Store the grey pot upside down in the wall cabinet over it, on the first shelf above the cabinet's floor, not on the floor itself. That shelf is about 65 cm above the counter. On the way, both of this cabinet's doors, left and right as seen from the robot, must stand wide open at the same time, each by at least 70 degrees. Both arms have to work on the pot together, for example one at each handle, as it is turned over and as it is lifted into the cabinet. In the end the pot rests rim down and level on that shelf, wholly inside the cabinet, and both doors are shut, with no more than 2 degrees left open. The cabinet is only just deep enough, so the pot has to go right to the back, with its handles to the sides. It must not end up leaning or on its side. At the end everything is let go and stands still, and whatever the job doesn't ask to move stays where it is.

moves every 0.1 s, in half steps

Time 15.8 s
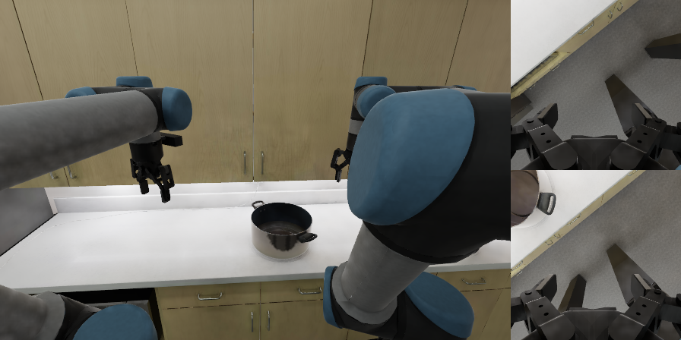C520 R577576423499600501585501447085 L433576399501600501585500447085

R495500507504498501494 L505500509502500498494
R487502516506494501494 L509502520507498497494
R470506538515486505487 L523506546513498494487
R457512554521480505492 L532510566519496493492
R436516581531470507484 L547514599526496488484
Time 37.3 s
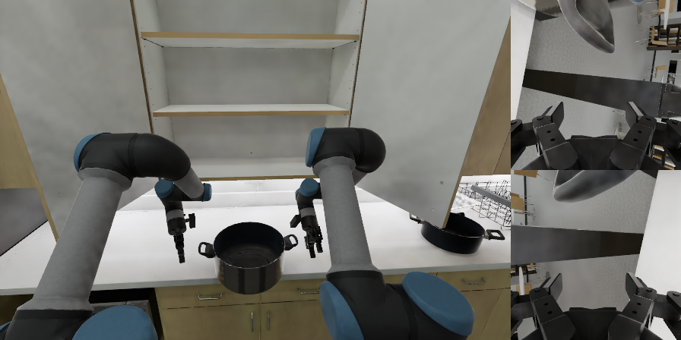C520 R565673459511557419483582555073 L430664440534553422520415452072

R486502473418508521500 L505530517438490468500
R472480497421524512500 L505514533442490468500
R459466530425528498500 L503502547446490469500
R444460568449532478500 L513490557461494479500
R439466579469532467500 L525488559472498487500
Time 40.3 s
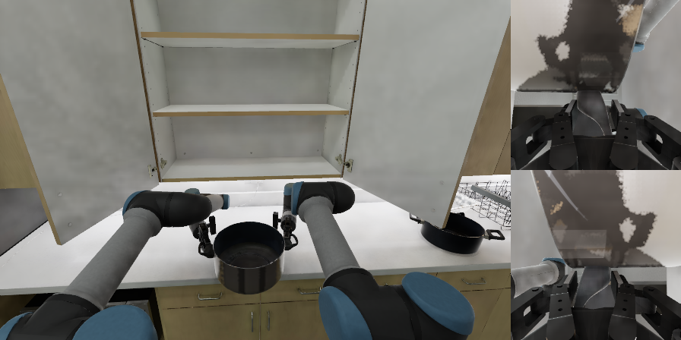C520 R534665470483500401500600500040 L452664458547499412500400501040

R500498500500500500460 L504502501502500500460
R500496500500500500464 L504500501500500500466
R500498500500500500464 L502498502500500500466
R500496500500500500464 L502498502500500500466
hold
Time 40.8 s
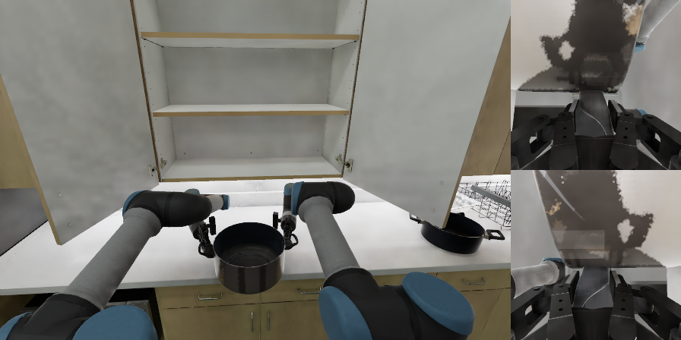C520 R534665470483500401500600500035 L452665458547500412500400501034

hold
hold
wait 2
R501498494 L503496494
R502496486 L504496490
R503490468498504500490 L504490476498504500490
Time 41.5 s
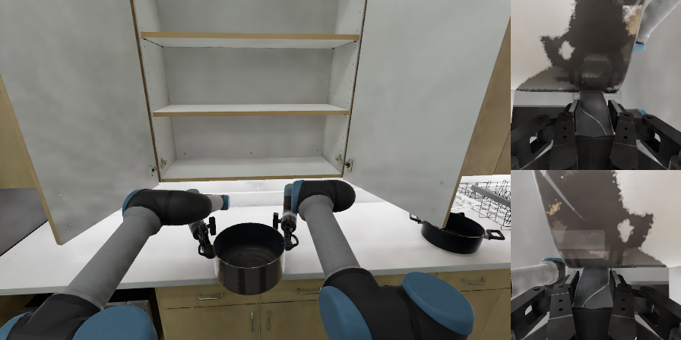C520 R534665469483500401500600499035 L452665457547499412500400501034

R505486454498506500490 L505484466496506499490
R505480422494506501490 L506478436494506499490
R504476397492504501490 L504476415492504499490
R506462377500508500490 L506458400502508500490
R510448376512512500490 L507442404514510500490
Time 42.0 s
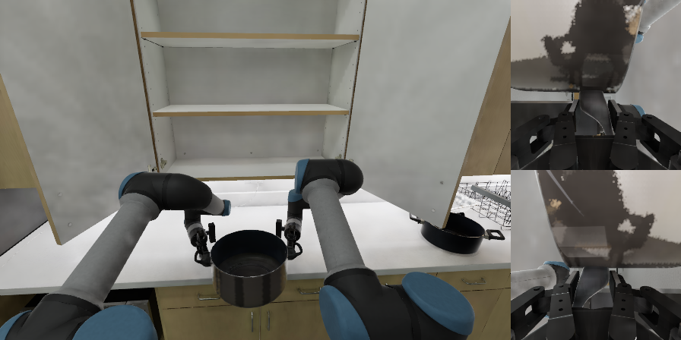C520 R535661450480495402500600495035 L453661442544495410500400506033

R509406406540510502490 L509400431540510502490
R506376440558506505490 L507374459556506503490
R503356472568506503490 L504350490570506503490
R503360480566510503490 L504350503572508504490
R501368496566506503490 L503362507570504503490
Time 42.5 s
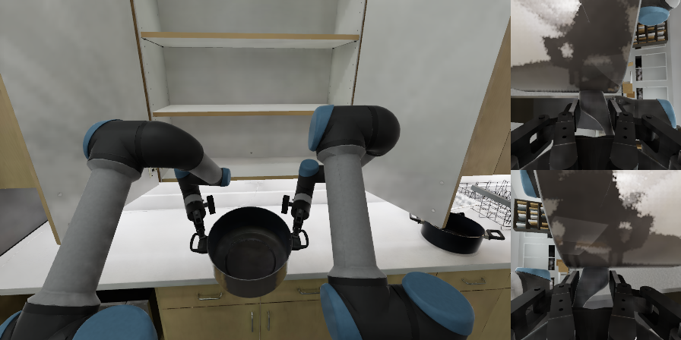C520 R537636436473532409499594534035 L454636433538533413501406465033

R499372508570500503490 L502376502566500503490
R497378518570496503490 L499384504565496500490
R497378518568498503490 L498380510566498503490
R497380518566500503490 L499376516568500503490
R497380518566500503490 L499374520568502503490
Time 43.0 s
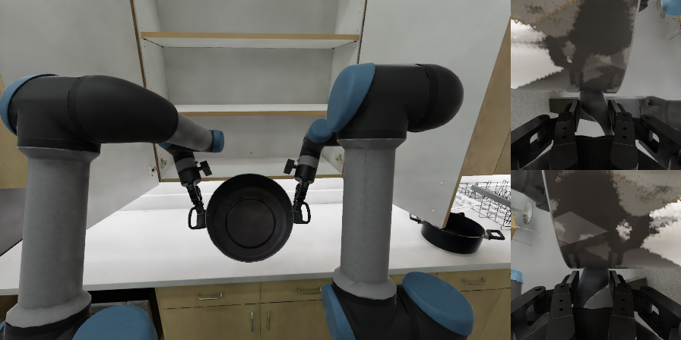C520 R536606439472576442497560580035 L454607435537575445504440420033

R497380520566500503490 L498374522568502503490
R496382522566500505490 L498376522566500503490
R496384522566500505490 L499380520566498503490
R496386524568500505490 L499384520566498503490
R496386526568500503490 L499386520566498503490
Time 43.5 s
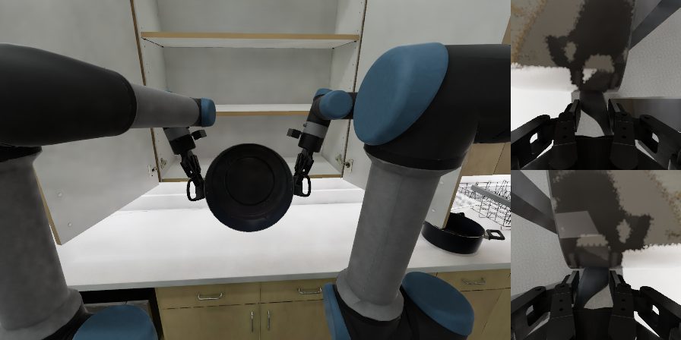C520 R536582443470594482496518598035 L454583440535592485505482402033

R496388528568498503490 L499388520566498503490
R495388530566498503490 L499388520566498503490
R495390530568496505490 L499388520568498503490
R495388530568498505490 L498388522568498503490
R497388530568498505490 L498388522566498503490
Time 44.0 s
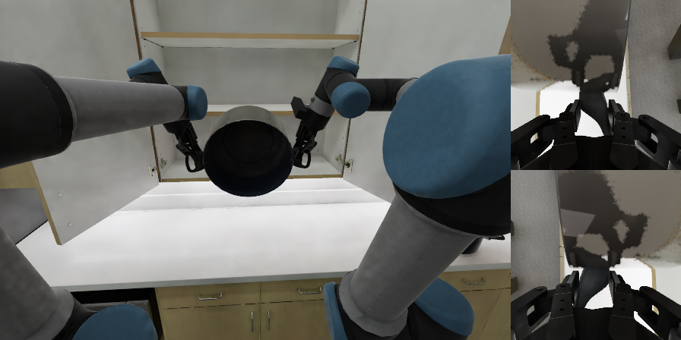C520 R535556449468588535494462592035 L453557445532587538506538408032

R497388532566498505490 L500386524566498505490
R497388532568498505490 L500386524566498505490
R497390532568498505490 L500388526568498505490
R497388532568498505490 L500388526568500505490
R496392536566496505490 L499390528566500505490
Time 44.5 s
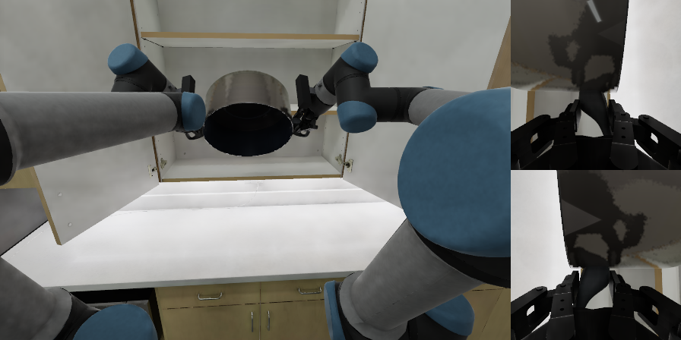C520 R535532456464559573495421561035 L452533451528558576505579438032

R496392536566496507490 L499392528566498507490
R496402536562496506490 L499402528560498506490
R496410536556498505490 L501410529556498505490
R495428532544498503490 L502430527544500505490
R496440528536498504490 L502442523538500504490
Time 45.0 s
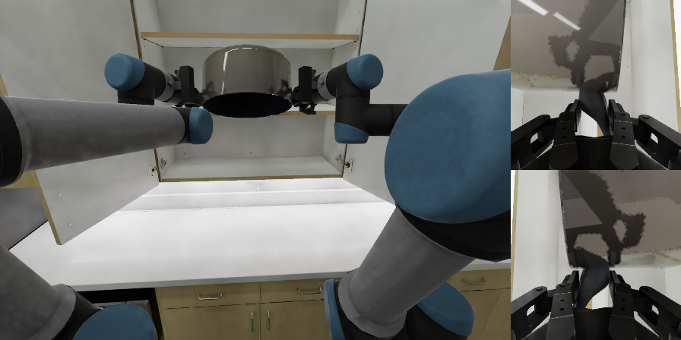C520 R534513464462523589497403524035 L452513458525522594502597476032

R497460518524498504490 L502462514524500504490
R498470512518498503490 L503474509516500501490
R497484504510500502490 L504488503508502501490
R498488502 L504494503
R496494497
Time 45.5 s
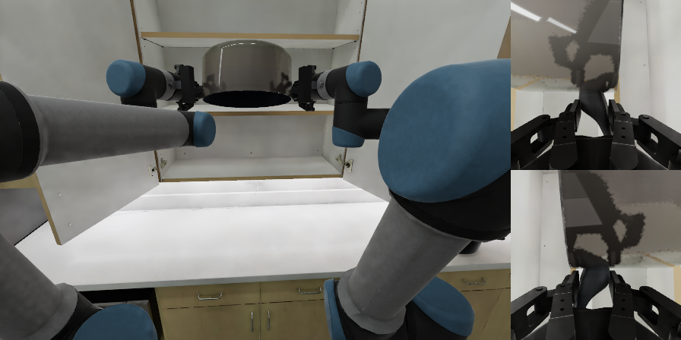C520 R534509466461514591499401515035 L452509459526513596501599486032

R496494497
R496492497
R496492497
R496492497
R496492497
R496492497
R496492497
R496492497
R496492497
R496492497
R495492505 L501498506
R496492513 L500496514
R494490536 L498494536
R492488549 L498492550
R490486575 L496490576
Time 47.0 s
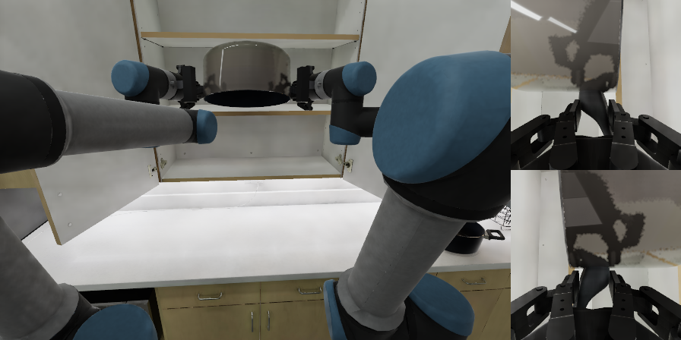C520 R534509473461514591499401515035 L451509466526514596501599485032

R487484591 L493490592
R485484615500498500490 L491488616500500500490
R483484627 L489488628
R482486635 L488490636
R482490637 L488494638
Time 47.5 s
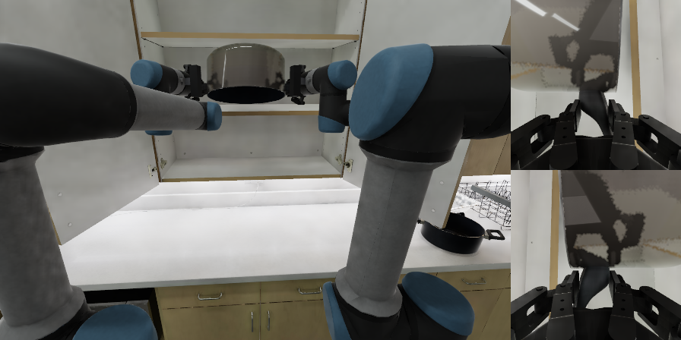C520 R531507500461515591499401516035 L449507493525514596501599485032

R482494639 L488498638500500500490
R483498639 L489500640
R483502631 L489504632
R484504623500500500490 L490506624498502500490
R483508603 L492510602
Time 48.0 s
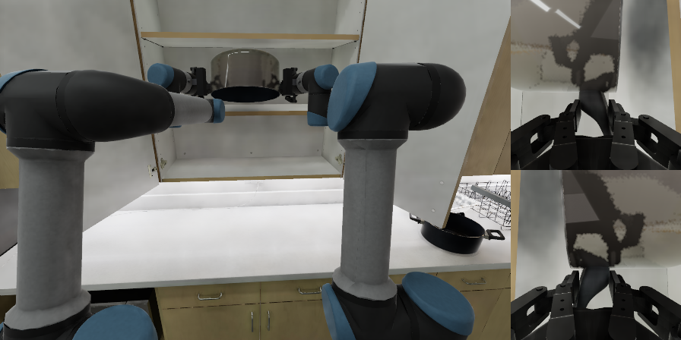C520 R529509530461516591499401516035 L446508522525515595501599484032

R486508587 L492512588
R488512561 L494516562
R490512547 L496516548
R491514529 L499516530
R492512523 L498514524
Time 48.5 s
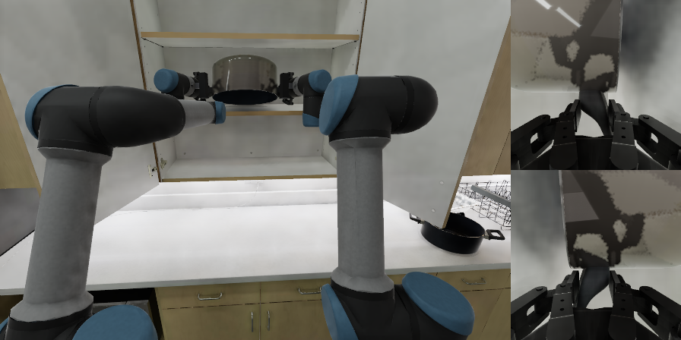C520 R528513542461516591498401517035 L445512534526516595501599483032

R494508513500498500514 L500512514500500500514
R494504509498498500511 L500508510498500500513
R495506505488498500516 L501508506488500498518
R495508505482500499510 L499508506480500497512
R497510506472500497512 L497510506470500497513
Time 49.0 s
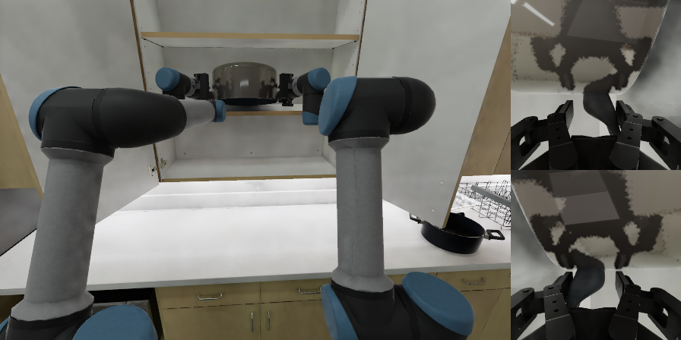C520 R527516544461524589498403526051 L445516537526524593502597474050

R499508504468500497508 L495510503466500497508
R499514504460500496514 L495514503460500496515
R501518504456500495507 L493516503458498495507
R501520506456500495511 L491518505456498495511
R503522509456500497505 L491520507456498497505
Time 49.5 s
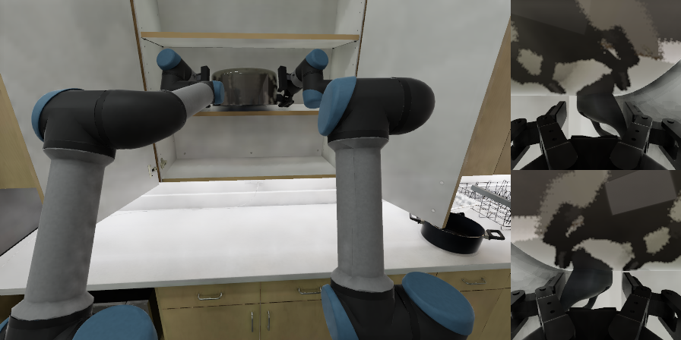C520 R527521545462553576495417556067 L446521538527552581505583444068

R503516509462500496505 L491516507462498496505
R503510509466500497500 L491512507466498497500
R504504501478502496500 L492506497478498496500
R503504492486502498500 L492502489484500499500
R506504477 L494500473
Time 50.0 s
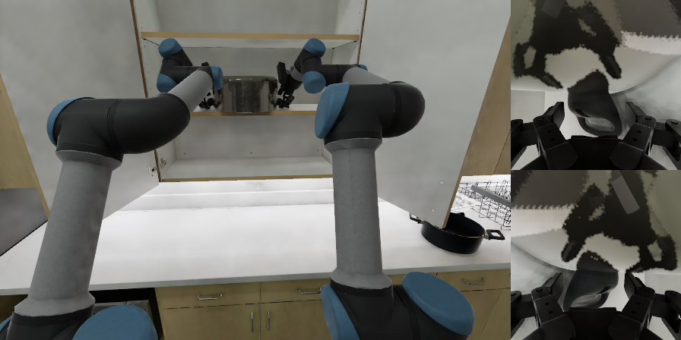C520 R527523544463569563493431572070 L445523537528568568506569428070

R507500467 L494496465
R509496459 L495498457
R509496459 L497496457
R507496467 L498494463
R506498475 L499494471
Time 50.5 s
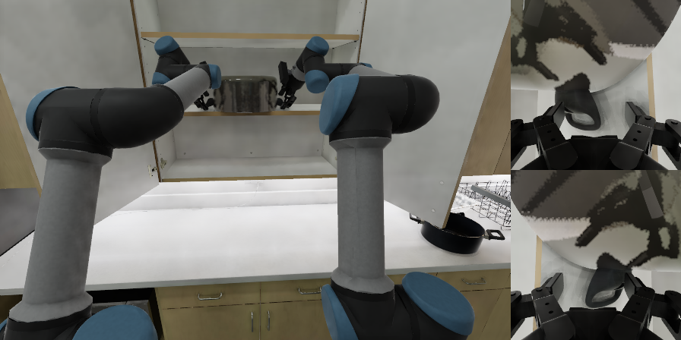C520 R528523536463569562493431572070 L445523529529568567506569428070

R506498489 L496496485
R505498495 L497496493
R504498501 L496496499
R504498501 L496496499
L496496499
L496496499
L498496498
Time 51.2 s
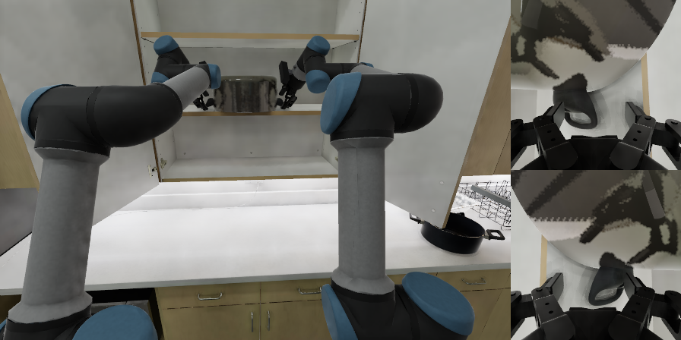C520 R528523535464569563493431572070 L445523527528568567506569428070

L498496498
hold
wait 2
R501498504504500501500 L499496504504500499500
R501494506506500501500 L501494508508500499500
R502486512514500502500 L501486516514500500500
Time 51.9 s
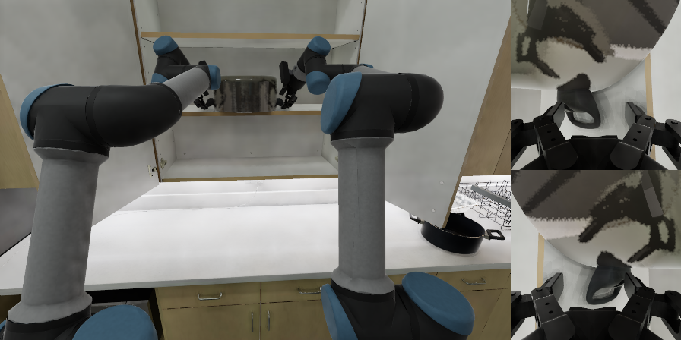C520 R529523536463567565493429570070 L445522528528566570506571430070

R503480519520500503500 L500482522520500503500
R504476523526500502500 L503476529524500502500
R502474525526500502500 L505482531526500502500
R500482524520500501500 L505488533518500501500
R499490528512500502500 L503500533512500502500
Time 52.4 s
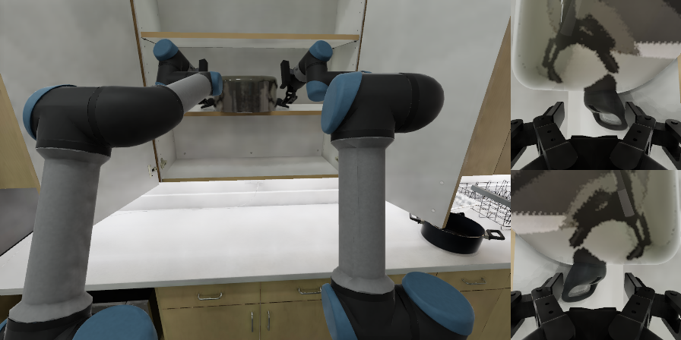C520 R529517540462554575495418556070 L445516534527553580506582444070

R499502534 L502508537
R498504540 L500512538
R496506550 L498512548
R493506558 L496512552
R493508558 L496512552
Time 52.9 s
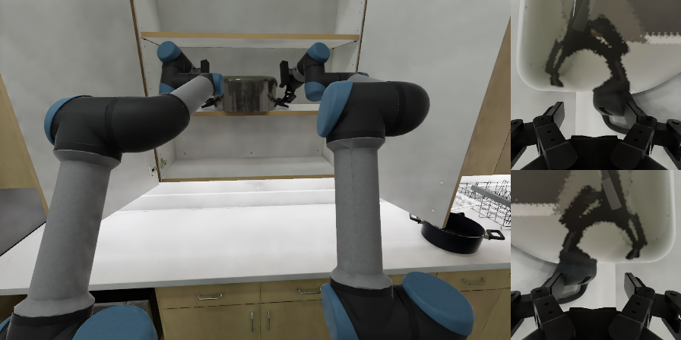C520 R529516550462553576495417555070 L445515543527552581505584445070

R492510551 L496514548
R494510538 L498516536
R493510529 L497516528
R495510519 L497518520
R495510517 L497516520
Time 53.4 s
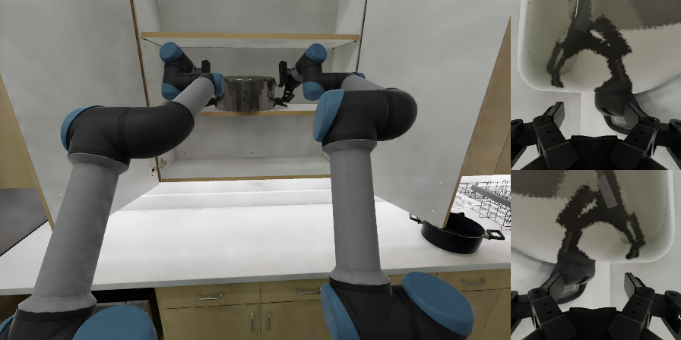C520 R528516557462553576495417555070 L444515549527551581505584445070

R496510512 L498516514
R495510507 L499514508
R495512505 L499516506
R495512505 L499516506
R497508493 L501514496
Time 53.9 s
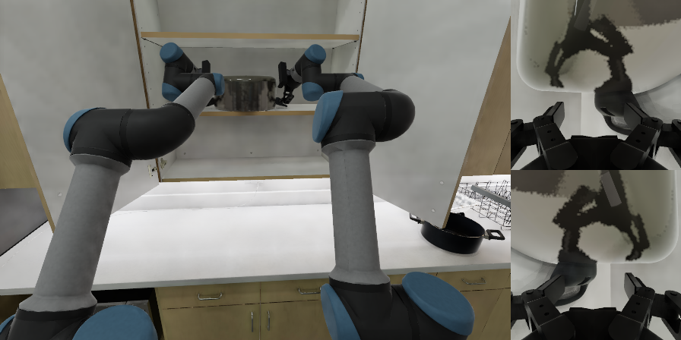C520 R528517558462553576495417556070 L444516549527552581505583445070

R501502482 L500514486
R503498456 L504508460
R506492438 L506498440
R506488424 L508494424
R508486424 L508490424
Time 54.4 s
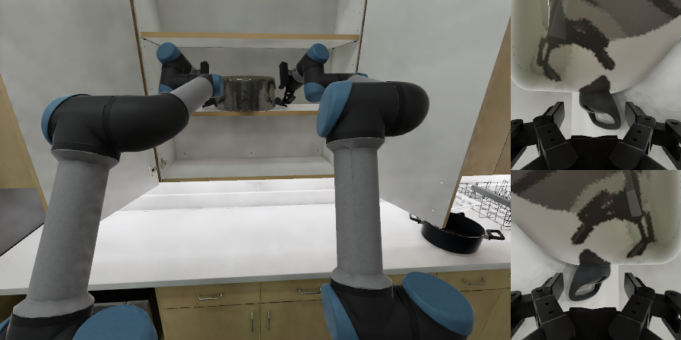C520 R529518549462554575495418556070 L445517541527553581505583444070

R508486440 L509490443
R507488457 L509490459
R503490480 L505494483
R502492490 L504496490
R503492496 L502496498
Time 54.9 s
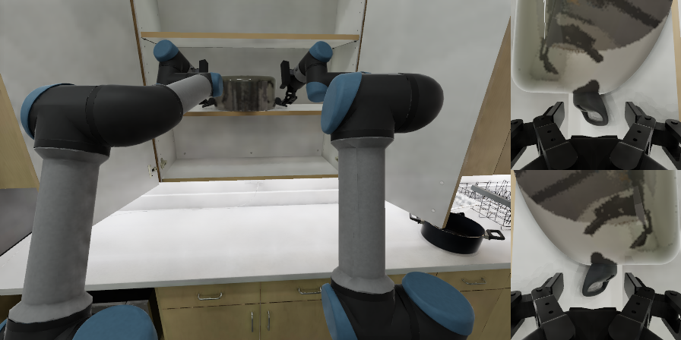C520 R529517540462554575495417556070 L445516532527553581505583444070

R503492496 L502498498
R502492498 L502498498
R502492498
R502492498
R500496498
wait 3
R499500508 L501500508
R497502516 L499500516
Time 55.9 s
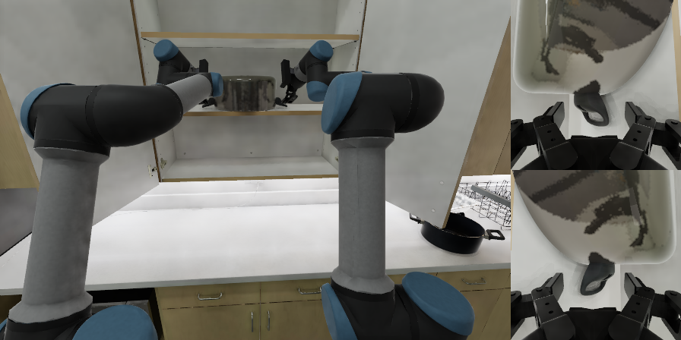C520 R529516541462553576495417556070 L446516533527552581505583445070

R496504536 L498504538
R494508552 L495510554
R493510566 L491514565
R491514567 L489516567
R493514556 L491514557
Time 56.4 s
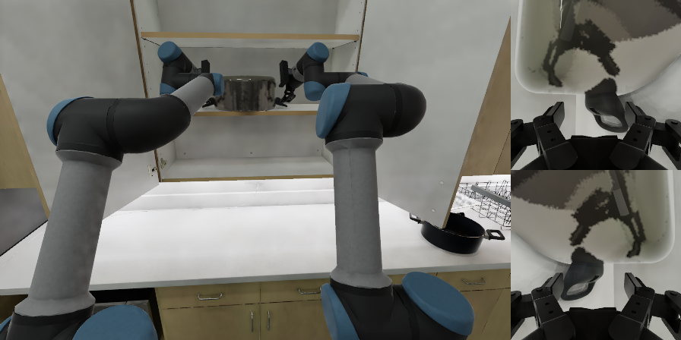C520 R529516552462553576495417555070 L445516544527552581505583445070

R493512545 L492514547
R495510532 L493512531
R496508526 L494512525
R497510518 L495512519
R495510515 L495514517
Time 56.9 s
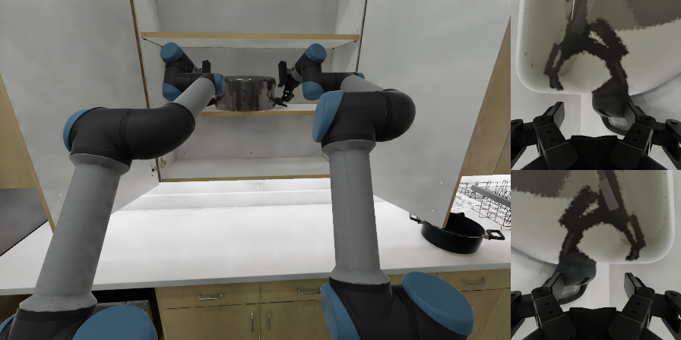C520 R528516557462553576495417555070 L445515549527552581505583445070

R496510512 L494514513
R497510508 L494514509
R497512506 L495514507
R497512504 L495514505
R497512504 L495514505
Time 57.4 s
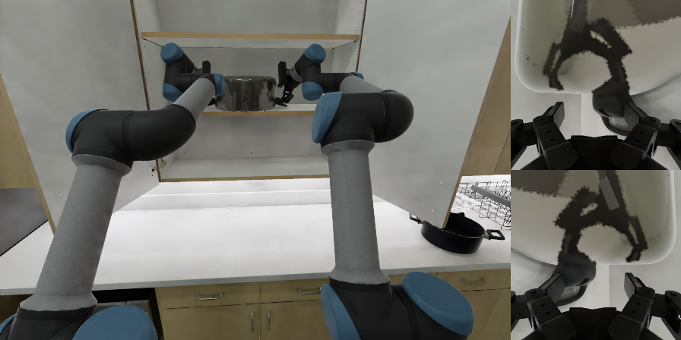C520 R528516558462553576495417555070 L445516550527552581505583445070

R499508504 L495512505
R500504502 L495510503
L497508504
L498504502
hold
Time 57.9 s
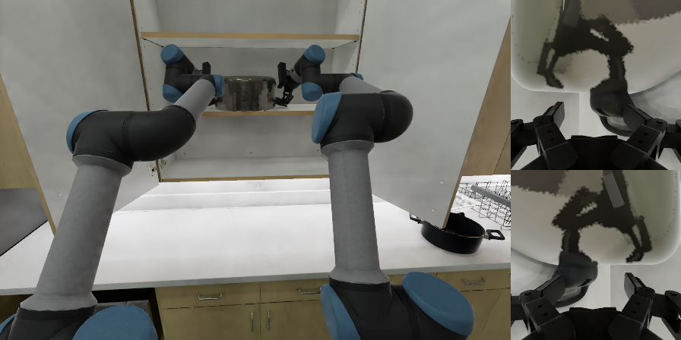C520 R528517559462553576495417556070 L444517551527552581505583444070

hold
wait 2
R502500490 L500500490
R501498480 L501500480
R503496454 L503496454
R507490434 L507488434
